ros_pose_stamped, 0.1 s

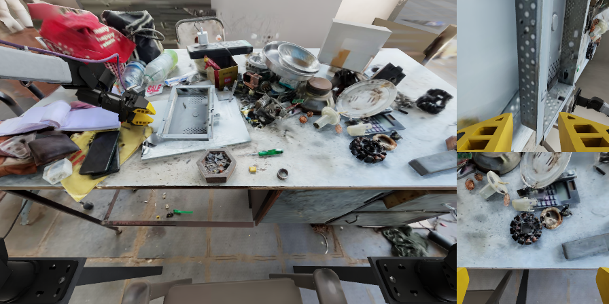R 280 -478 312, 51 0 -86, 1 -100 0, 93. L 444 262 59, 2 -87 -50, 5 -50 86, 31. Camera 23 -3 440, 58 0 -82, 0 -100 0
right_pose: {position: {x: 0.2803, y: -0.4776, z: 0.3116}, orientation: {x: -0.965, y: -0.005, z: -0.262, w: 0.001}}
right_gripper: {position: 0.0930}
left_pose: {position: {x: 0.4442, y: 0.2615, z: 0.0590}, orientation: {x: 0.866, y: 0.027, z: -0.007, w: 0.500}}
left_gripper: {position: 0.0308}

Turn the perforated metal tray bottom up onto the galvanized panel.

right_pose: {position: {x: 0.2803, y: -0.4775, z: 0.3117}, orientation: {x: -0.965, y: -0.006, z: -0.262, w: 0.001}}
left_pose: {position: {x: 0.4504, y: 0.2586, z: 0.0676}, orientation: {x: 0.845, y: 0.006, z: 0.001, w: 0.534}}
left_gripper: {position: 0.0304}
